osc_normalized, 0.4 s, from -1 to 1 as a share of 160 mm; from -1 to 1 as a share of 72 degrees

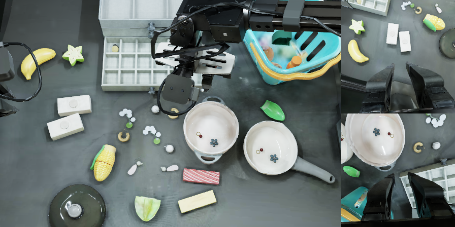R 108 -65 79, -17 -11 -98, 30 94 -15, 24. L 43 295 136, 15 -44 -89, -95 -30 -1, 20. Camera -254 -2 850, 36 -1 -93, 0 -100 1

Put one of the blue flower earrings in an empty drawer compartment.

[-0.278, -0.129, -0.009, 0.057, 0.110, 0.396, 0.19, 0.000, 0.000, 0.000, 0.000, 0.000, 0.000, 0.37]
